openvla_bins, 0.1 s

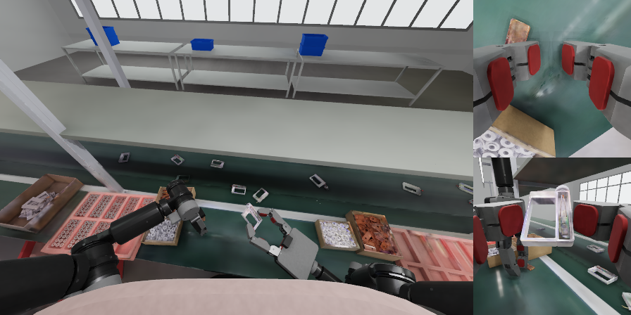R 64 246 654, -78 -56 29, 61 -56 57, 32. L -186 372 841, 4 65 76, 56 61 -56, 33. Base. Camera 881, 1 -69 -73

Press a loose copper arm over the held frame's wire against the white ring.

128 128 128 128 128 128 57 132 130 126 127 127 124 79 128 128 128
